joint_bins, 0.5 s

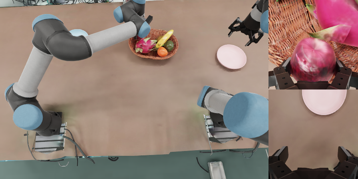R joints -205 -117 117 -90 -91 18, 328 -536 313, 0 -2 -100, -68 -73 1, 85. L joints -233 -38 55 -106 -90 70, 588 -40 81, -1 1 -100, -84 55 1, 66. Camera -181 8 985, 36 0 -93, -4 -100 -1

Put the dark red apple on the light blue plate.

128 128 128 128 128 128 255 130 105 128 157 148 129 120
